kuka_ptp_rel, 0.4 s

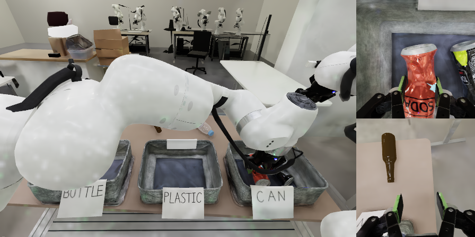R joints -1 -26 -14 -145 2 149 -14, 503 -534 230, 50 -1 -87, -1 -100 0, 61. L joints -63 41 -10 -75 18 122 -76, 287 -308 55, 19 -8 -98, -2 -100 7, 48. Camera -101 14 560, 82 -3 -57, -1 -100 3

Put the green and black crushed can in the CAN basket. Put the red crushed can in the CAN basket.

R: GRIP(60.7)
L: PTP_REL {A1 -0.12, A2 0.69, A3 0.28, A4 -0.75, A5 0.20, A6 1.43, A7 -0.35}
L: GRIP(8.7)
